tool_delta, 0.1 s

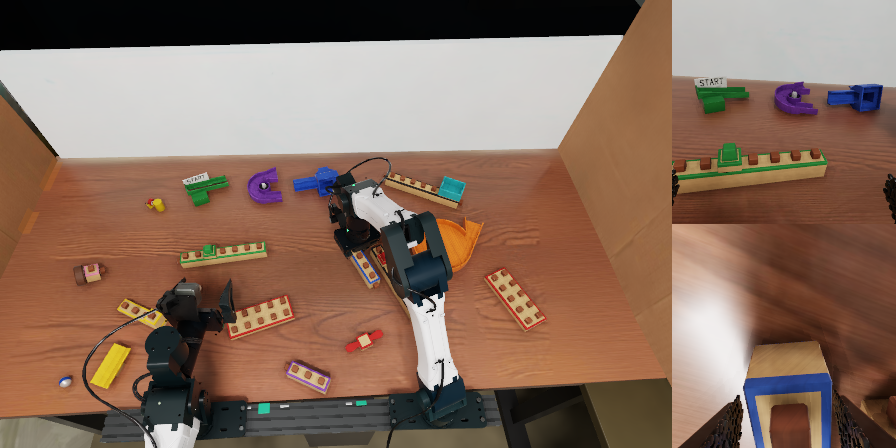R 51 935 548, 0 100 1, 88 0 47, 47. L -277 794 379, 9 9 99, 99 -8 -8, 103. Camera 964, 0 83 56, 100 0 0

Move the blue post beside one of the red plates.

R494501506499498501499 L500500500
